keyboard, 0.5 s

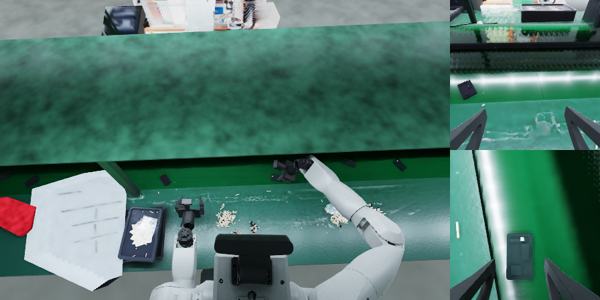R 267 1347 556, -49 87 10, 18 -1 98, 56. L -191 1251 396, 2 33 94, 100 -1 -2, 89. Camera 1387, -2 88 47, 100 2 0

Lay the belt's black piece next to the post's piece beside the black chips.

L> x1
